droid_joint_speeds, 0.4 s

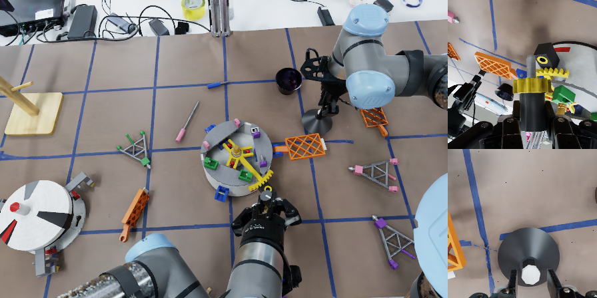R joints 86 -66 97 -123 -89 -86, 618 -282 83, 0 0 -100, 99 -14 0, 35. L joints -143 -99 -130 2 116 123, 328 -84 196, 72 -22 -66, -9 91 -40, 27. Camera 171 -8 803, 42 2 -91, -4 -100 -4

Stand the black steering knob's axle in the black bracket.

[0.00, 0.00, 0.00, 0.00, 0.00, 0.00, 0.60, 0.14, -0.44, -0.02, 0.92, -0.16, 1.18, 1.00]
